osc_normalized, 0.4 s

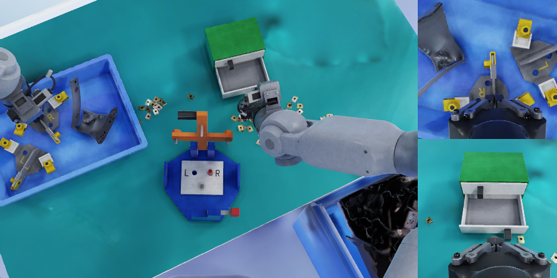R 589 -106 31, 59 14 -79, 25 -97 1, 0. L 540 410 22, 1 0 -100, -63 78 0, 4. Camera 115 3 1254, 29 0 -96, -2 -100 0

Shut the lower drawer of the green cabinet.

[0.277, 0.058, -0.006, 0.004, 0.005, -0.022, 1.00, 0.001, -0.003, 0.000, 0.000, 0.000, 0.000, 1.00]
